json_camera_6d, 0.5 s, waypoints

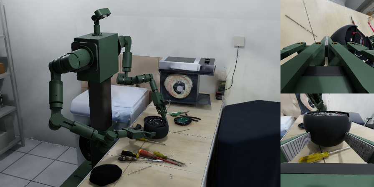R 59 243 1824, 64 5 77, 74 23 -63, 85. L 172 190 1933, 28 89 -35, -57 -14 -81, 0. Camera 920, 0 -94 -34
{"right": {"position": [0.059, 0.243, 1.824], "rotation": [0.203, -0.973, -0.110, 0.745, 0.226, -0.628], "gripper": 0.085}, "left": {"position": [0.172, 0.190, 1.933], "rotation": [0.768, -0.432, -0.473, -0.574, -0.139, -0.807], "gripper": 0.000}}

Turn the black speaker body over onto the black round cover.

{"right": {"position": [0.061, 0.211, 1.814], "rotation": [0.161, -0.972, -0.169, 0.743, 0.232, -0.628], "gripper": 0.085}, "left": {"position": [0.171, 0.159, 1.919], "rotation": [0.769, -0.433, -0.470, -0.576, -0.150, -0.804], "gripper": 0.000}}
